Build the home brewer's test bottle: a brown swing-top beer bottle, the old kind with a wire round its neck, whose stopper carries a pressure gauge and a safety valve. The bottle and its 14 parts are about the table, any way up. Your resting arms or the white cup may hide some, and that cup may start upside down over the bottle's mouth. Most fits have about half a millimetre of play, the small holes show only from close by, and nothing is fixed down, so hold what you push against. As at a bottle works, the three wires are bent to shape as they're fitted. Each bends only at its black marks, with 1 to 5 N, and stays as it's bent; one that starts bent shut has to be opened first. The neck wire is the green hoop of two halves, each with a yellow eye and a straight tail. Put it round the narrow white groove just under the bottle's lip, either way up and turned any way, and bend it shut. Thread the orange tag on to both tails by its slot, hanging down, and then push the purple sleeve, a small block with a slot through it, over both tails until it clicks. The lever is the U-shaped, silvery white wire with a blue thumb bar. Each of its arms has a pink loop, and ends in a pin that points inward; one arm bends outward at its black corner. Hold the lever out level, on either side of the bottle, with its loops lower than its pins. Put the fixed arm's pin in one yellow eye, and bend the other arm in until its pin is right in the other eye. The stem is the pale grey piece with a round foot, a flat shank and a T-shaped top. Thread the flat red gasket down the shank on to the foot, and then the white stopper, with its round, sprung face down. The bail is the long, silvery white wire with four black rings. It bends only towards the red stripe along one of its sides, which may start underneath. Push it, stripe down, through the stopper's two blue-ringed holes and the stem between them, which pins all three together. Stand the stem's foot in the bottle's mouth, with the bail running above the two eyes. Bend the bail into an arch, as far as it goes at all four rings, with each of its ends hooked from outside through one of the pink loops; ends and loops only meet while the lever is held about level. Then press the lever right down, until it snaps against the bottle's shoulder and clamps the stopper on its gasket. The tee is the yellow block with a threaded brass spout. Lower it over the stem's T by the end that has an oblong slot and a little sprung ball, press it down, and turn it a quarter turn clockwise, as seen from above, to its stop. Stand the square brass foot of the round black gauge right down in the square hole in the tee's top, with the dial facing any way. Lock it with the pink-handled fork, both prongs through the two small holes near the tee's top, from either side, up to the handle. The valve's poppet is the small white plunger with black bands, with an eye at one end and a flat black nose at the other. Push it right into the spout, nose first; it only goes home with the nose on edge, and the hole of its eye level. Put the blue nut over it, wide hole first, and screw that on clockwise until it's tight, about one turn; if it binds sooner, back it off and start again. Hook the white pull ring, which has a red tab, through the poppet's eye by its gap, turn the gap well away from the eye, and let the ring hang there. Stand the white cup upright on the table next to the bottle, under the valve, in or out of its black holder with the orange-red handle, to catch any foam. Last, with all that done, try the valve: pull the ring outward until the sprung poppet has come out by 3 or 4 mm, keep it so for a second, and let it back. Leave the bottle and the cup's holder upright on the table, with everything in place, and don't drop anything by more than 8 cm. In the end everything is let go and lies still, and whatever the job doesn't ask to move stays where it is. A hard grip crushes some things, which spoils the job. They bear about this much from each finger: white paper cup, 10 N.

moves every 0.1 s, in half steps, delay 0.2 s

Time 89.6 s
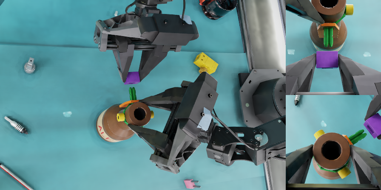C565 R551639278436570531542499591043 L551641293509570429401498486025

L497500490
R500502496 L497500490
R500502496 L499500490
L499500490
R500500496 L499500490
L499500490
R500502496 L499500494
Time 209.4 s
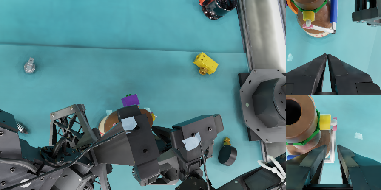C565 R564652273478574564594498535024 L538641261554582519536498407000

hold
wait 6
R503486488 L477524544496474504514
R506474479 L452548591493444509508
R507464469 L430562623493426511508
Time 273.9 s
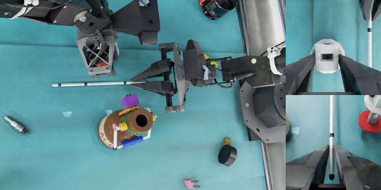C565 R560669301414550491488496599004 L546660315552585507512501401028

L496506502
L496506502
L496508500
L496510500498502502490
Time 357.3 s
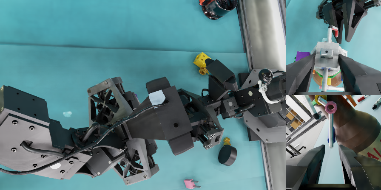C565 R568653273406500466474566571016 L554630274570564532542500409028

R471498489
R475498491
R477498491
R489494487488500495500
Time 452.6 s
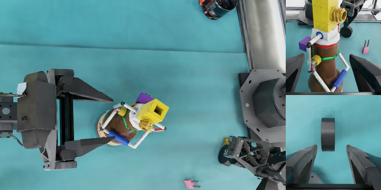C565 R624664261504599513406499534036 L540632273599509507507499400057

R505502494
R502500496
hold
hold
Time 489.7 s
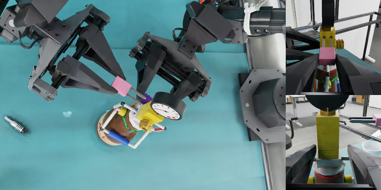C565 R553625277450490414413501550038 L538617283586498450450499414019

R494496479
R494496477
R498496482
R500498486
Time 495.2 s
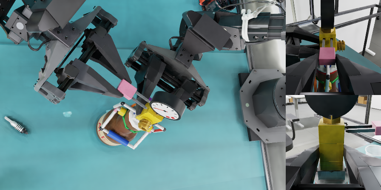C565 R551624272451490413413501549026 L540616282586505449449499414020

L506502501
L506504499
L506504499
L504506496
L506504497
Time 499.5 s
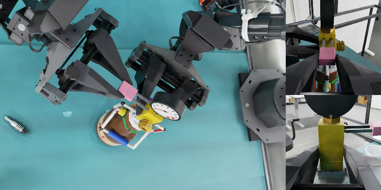C565 R551624272452490413413501549026 L541617281586505449449499414020

hold
hold
hold
L500500504
L499500506
L502500504
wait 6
L502500500
L502500498
L504500498
L504500498
L506500499
L506500499
L506502499
L506500497
L506500497
L507500495
L507500495
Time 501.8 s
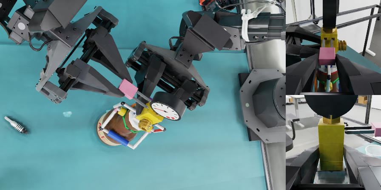C565 R551624272452490413413501549026 L541617282586505450450499414020

L507502495
L507500495
L505500492
L505498492
L505498492
L503500494
L503500494
L503500494
L501500494
L501500494
R496500502 L500500496
R496500502 L500500496
L500500496
R496500502 L500500496
R496500502 L500500496
L500500496
R496500502 L500500496
L500500496
R496500502 L499500494
R496500502 L499500494
L499498494
R496500502 L497500492
R496500502 L497500492
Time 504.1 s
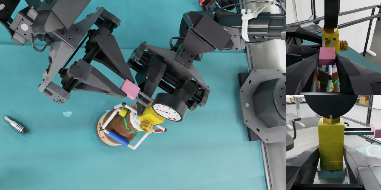C565 R552624272453490413412500548026 L542617282587505450450499413020

R496500502 L495500489
L495500489
R496500502 L495500491
R496500502 L495500491
R496500502 L495500491
R496500502 L495500491
R496500502 L495500491
R496500502 L495500491
R496500502 L495500491
R496500502 L495500491
R496500502 L495500491
R496500502 L495500491
R496500502 L495500489
L495500491
R496500502 L495500491
R496500502 L491500493
R496500502 L488500495
R496500502 L486500497
R496500502 L484498500
L482498502
L481500506
L483498510
L483500510
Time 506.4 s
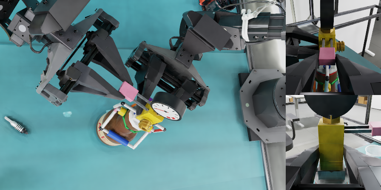C565 R551624272452490413413500549025 L541617281586504449449499414020

L489502511
L491502513
L493500513
L495500512
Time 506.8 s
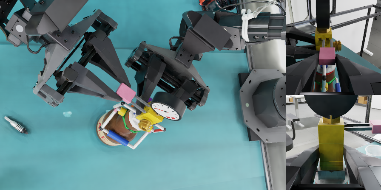C565 R551624272452490413413500549025 L540617280585504448448499415020

L497500510
L497502508
L499502508
L499502506
L499500506
L499502508
L499502506
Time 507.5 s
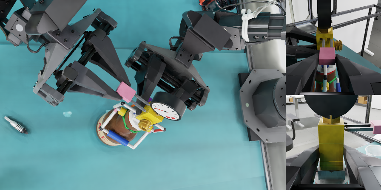C565 R551624272452490413413500549025 L540617281586504449449499414020

L499502506
L497500506
L497502506
L498502504
hold
hold
hold
L500498504
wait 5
L502500502
hold
L504500502
L504500502
L506500503
L506500503
L506500503
L506500503
L506500503
hold
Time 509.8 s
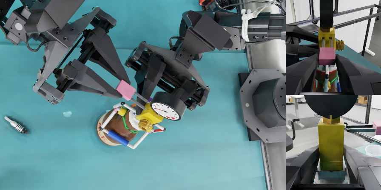C565 R551624272452490413413501549025 L540616282586504449449499414020

L502504500
hold
hold
hold
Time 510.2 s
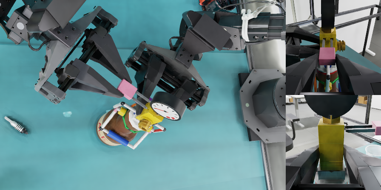C565 R551624272452490413413501549025 L541617282586505449449499414020

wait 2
L502500498
L502500496
L502500496
L502502496
L502500496
L503500494
L505500494
L505500494
L505500492
L505500492
L505500492
L505498492
L503498492
L503498490
L503498490
L503498492
L503498492
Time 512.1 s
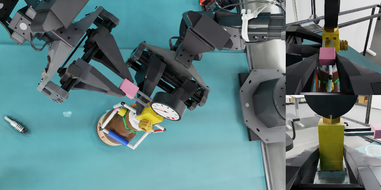C565 R551624272452490413412500548025 L541617282587505450450499413020

L501498492
L501498492
L501498494
L501500494
L501498494
L501498494
L501500494
L501498494
hold
L500500496
L500498496
hold
L498500498
L494498499
L492498499
L490500499
L488500501
L486498502
L483500504
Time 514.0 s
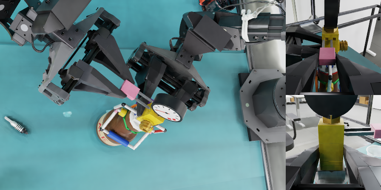C565 R552624272452490413412500548025 L542617282586505450450499414020

L481500506
L481502506
L483502510
L485502508
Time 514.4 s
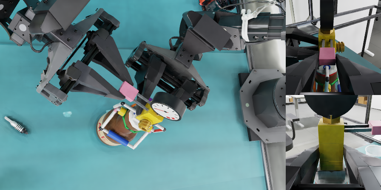C565 R551624272452490413413500549025 L541616281586504449449499414020

L489502509
L491502509
L491502509
L493502509
L493502507
L495502508
L495502506
L495502506
L493502505
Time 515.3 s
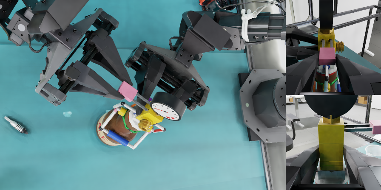C565 R551624272452490413413500549025 L541616281586504449449499414020

L493502505
L493502505
L493502505
L493502505
L495502506
L495502506
L495500506
L498502504
L500500504
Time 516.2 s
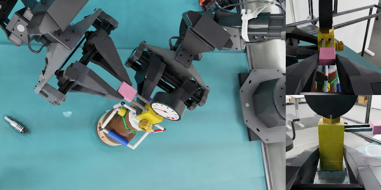C565 R551624272452490413413501549025 L540617281586505449449499414020

L500500504
L500500504
hold
hold
hold
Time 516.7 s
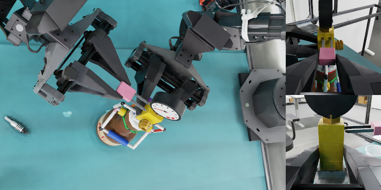C565 R551624272452490413413501549025 L540617281586505449449499414020

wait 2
L502498500
hold
L504500498
L504498498
L504500498
L504500496
L506500497
L506500497
L504500496
L504500496
L504500496
L504500496
L504500496
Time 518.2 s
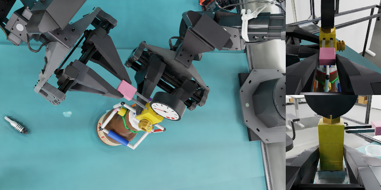C565 R551624272452490413413501549025 L540617281586504450450499414020

hold
hold
hold
hold
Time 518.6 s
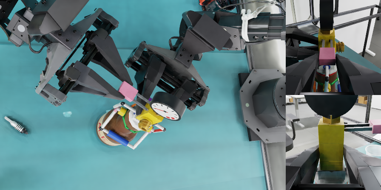C565 R551624272452490413413501549025 L541617281586505449449499414020

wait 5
L502500500
hold
L502500498
hold
L504498498
hold
L502500498
L502500498
L504500498
L504500498
L504498498
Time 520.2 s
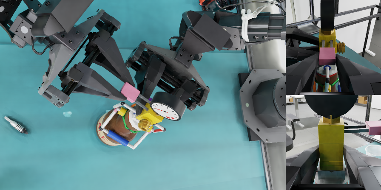C565 R551624272452490413413501549025 L542617281586505449449499414020

L504498498
L504498498
L504500498
L504500498
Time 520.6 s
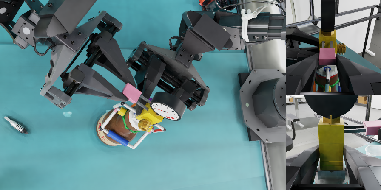C565 R551624272452490413413501549025 L542617280586505449449499414020

hold
L502498496
L504500496
L504498498
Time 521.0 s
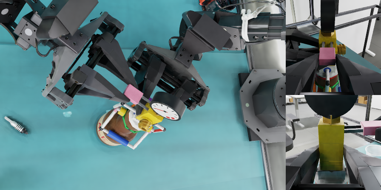C565 R551624272452490413413501549025 L543617280586505449449499414020

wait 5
L502500498
L504500496
L504498498
L504500496
L504500496
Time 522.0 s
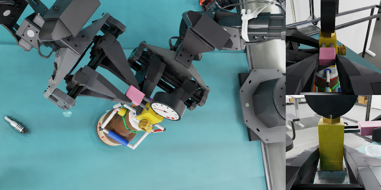C565 R551624272452490413413501549025 L544617280586505449449499414020

L504500496
L504500496
L504500496
L504500496
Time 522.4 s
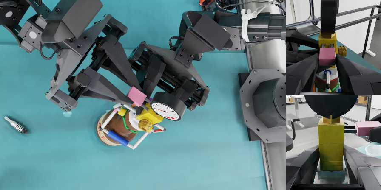C565 R551624272452490413413501549025 L545617279586505449449499414020

L504500496
L504500496
L504500496
L504500496
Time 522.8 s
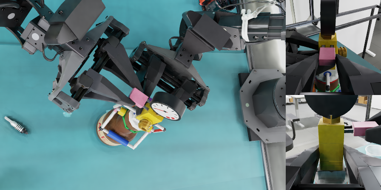C565 R551624272452490413413501549025 L545617279586505449449499414020

L504498498
L504498496
L504498496
L502498496
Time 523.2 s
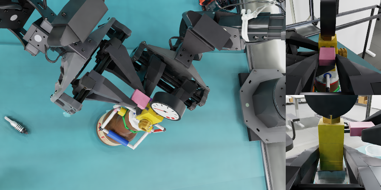C565 R551624272452490413413501549025 L546617278586505449449499414020

L502498498
L502500496
L504498496
L504500496
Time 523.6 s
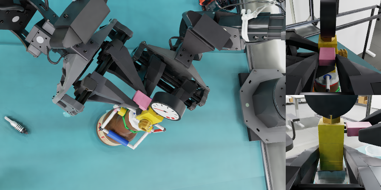C565 R551624272452490413413501549025 L547617278586505449449499414020

L504500496
L502500496
L504500496
L504500496
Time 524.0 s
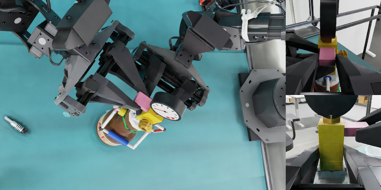C565 R551624272452490413412500548025 L548617278586505449449499414020

L502498496
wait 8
L502498498500502498517
L502500498500502500517
L498500498500502500510
hold
hold
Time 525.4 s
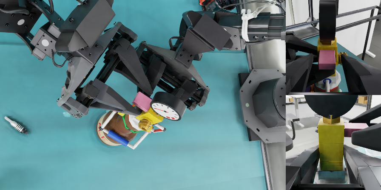C565 R551624272452490413413500549025 L548617277586504449449499414035

hold
hold
hold
hold
hold
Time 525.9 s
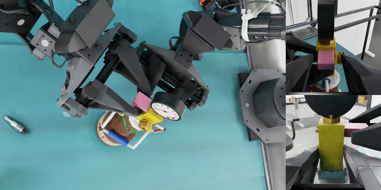C565 R551624272452490413413500549025 L548617277585504448448499414036

hold
L497500506
L495502508
L493500511
L491500513
L487500513
L485500512
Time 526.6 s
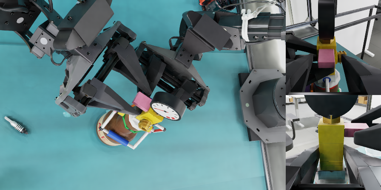C565 R551624272452490413413500549025 L548617277585505448448499415036

L478498514
L472498517
L454496519
L435496521
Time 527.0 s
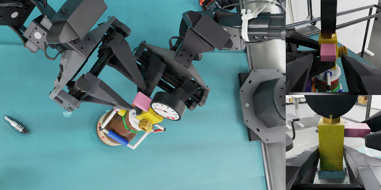C565 R551624272452490413413500549025 L544617280585505448448499415036

L441496522502492496500
L457494522507486493500
R500496500500502500490 L485490545518468484500
R500492500500504500490 L502488573526452479500
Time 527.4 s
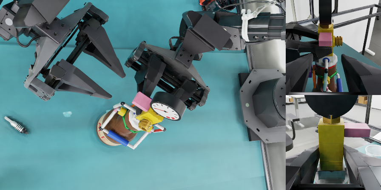C565 R551624272452490413413500549025 L536616283587504450450501413036

R500490502500522500490 L509498618538428484500
R500490502500536502490 L508506648545410491500
R500492502500546502490 L489530656545408509495
R500492502498548502490 L472554646537412526495
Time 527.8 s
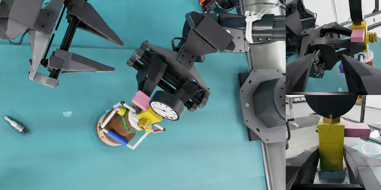C565 R551624272445491417417501555025 L536615297598500481482526405036

R502490500498550502490 L451582615526426543495
R504490496498550502490 L438598592516438554500
R504490496498550502490 L428616553503456565500
R504490496498548502490 L423624524493468568500
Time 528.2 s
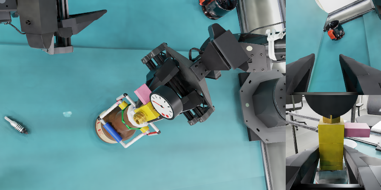C565 R550624274420491441441500581025 L530627325590518539524555420030

R504492500498550502490 L426626476481490566495
R504492502498550502490 L432624442471504563495
R504490502496550504490 L432614420469516561500
R504492504496550502490 L429606408467520559500
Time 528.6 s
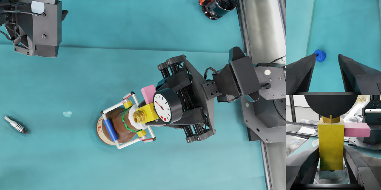C565 R550624274407491464464499593025 L518645326573550547512558419027

R504494504496542502490 L424592399466526557500
R506496505496534502490 L419582393464530554500
R504496502498520504490 L429564376457536542494
R500498498498508504490 L442548363452542531495
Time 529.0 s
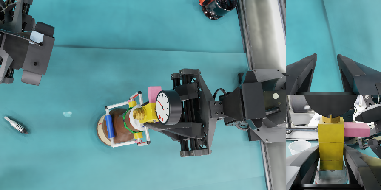C565 R550624275401491491491500600025 L506663311554580526483540410025

R498498496 L462520351448546515495
R498498496 L475502344443548502500
R499498494 L487494396460530498500
R499498494 L492498447480512500500
